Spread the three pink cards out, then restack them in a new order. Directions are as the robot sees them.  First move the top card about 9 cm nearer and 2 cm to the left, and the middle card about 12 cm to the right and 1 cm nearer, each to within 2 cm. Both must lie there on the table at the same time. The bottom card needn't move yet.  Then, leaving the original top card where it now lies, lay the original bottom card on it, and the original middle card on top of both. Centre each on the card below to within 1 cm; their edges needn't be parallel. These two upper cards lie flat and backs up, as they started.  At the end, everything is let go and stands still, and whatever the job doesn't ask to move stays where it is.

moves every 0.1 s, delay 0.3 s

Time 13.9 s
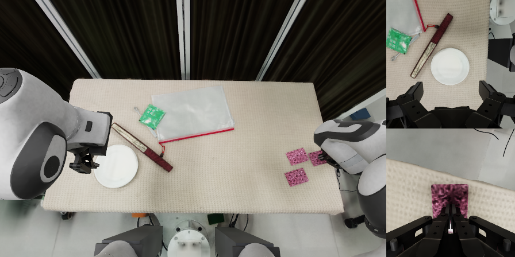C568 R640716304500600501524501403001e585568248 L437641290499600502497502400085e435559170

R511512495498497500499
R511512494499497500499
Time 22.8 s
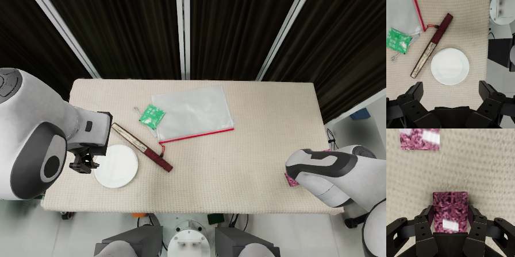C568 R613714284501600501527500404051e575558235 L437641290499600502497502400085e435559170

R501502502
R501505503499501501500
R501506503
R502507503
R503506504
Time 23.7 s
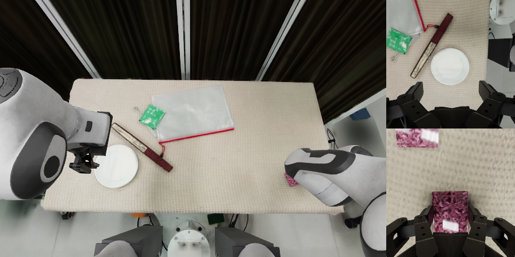C568 R613716284500600500527500404053e576559237 L437641290499600502497502400085e435559170

R503488503500500501510
R507485505
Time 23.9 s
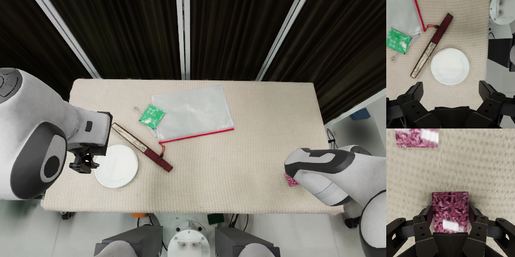C568 R613716284500600500527500404062e576559237 L437641290499600502497502400085e435559170

R510482506
R519481511499500501505
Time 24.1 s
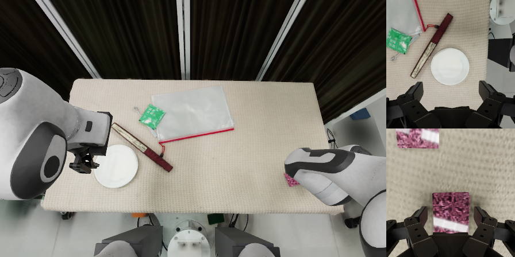C568 R613716285501600500527500404072e576559237 L437641290499600502497502400085e435559170

R527481515499500501505
R537485521499501501506
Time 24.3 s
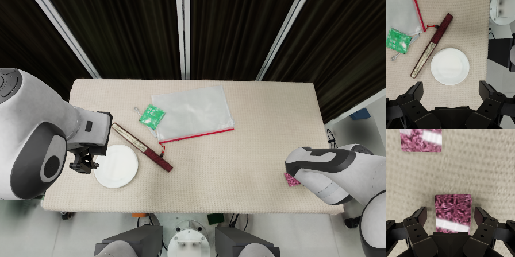C568 R615714286501600501527501404073e576559236 L437641290499600502497502400085e435559170

R544489524
R549496526497500502505
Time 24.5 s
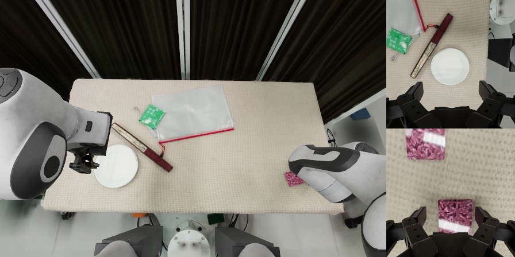C568 R618713288501600502526502404077e576559236 L437641290499600502497502400085e435559170

R552502527496500502500
R549510527496500502500
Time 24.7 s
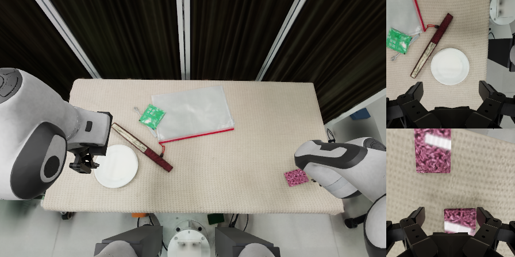C568 R625710293502600503526503403080e578559237 L437641290499600502497502400085e435559170

R545516527497501502500
R534517522497501502500
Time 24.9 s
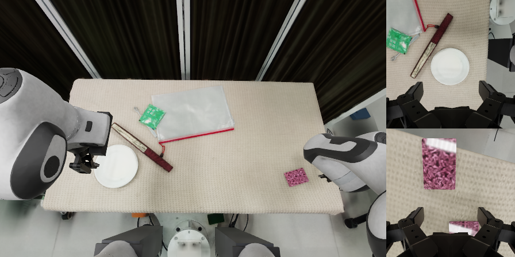C568 R633709297502600503526503403083e580561240 L437641290499600502497502400085e435559170

R525517517497500503500
R514515511497500503500
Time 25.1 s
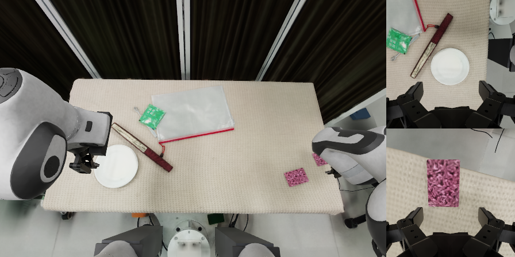C568 R638710300502600503525502403083e582564243 L437641290499600502497502400085e435559170

R506513507498500503500
R502509504
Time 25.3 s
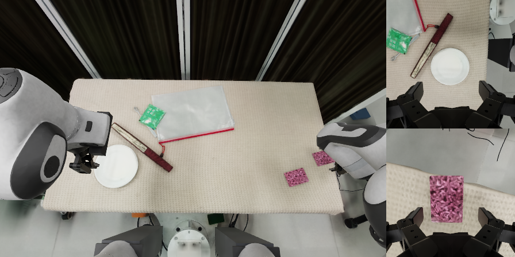C568 R642713303502600502525502403083e585567247 L437641290499600502497502400085e435559170

R500506503
R501502503
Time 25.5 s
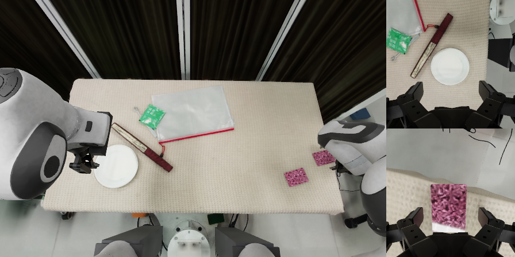C568 R644717304501600501525501403083e587569249 L437641290499600502497502400085e435559170

R502499503
R502498502
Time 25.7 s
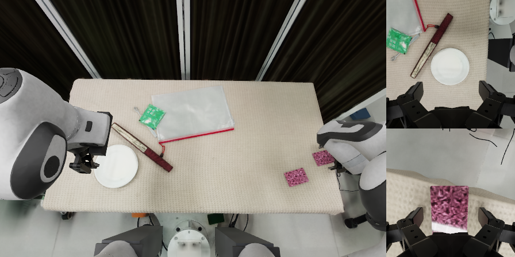C568 R644718304501600501525501403083e587570250 L437641290499600502497502400085e435559170

R502497502
R501497502
